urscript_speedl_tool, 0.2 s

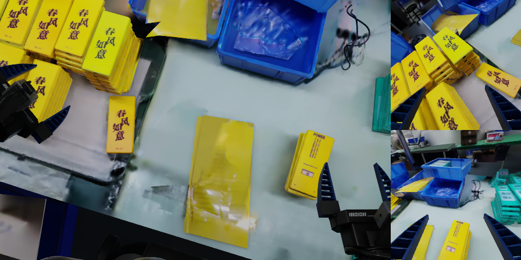R 294 759 83, -4 30 95, 99 13 1, 96. L -305 794 254, 49 61 63, 61 28 -74, 102. Camera 1013, 0 98 21, 100 0 0

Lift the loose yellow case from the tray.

speedl(in_tool([-0.005, -0.050, 0.015, 0.14, -0.08, 0.19]), a=5) # right
rq_move(17) # right
speedl(in_tool([0.004, 0.049, 0.024, -0.02, -0.05, 0.29]), a=5) # left
rq_move(0) # left
